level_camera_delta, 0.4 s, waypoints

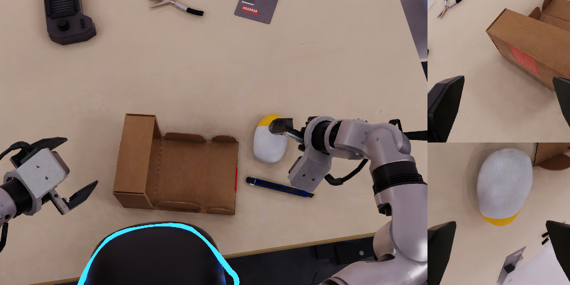R 149 745 331, -39 83 40, -86 -49 18, 81. L -213 670 247, 53 54 65, 59 32 -74, 81. Camera 815, 1 92 39, 100 -1 0

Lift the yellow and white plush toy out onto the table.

R507481493508500501501 L499491502504501501501
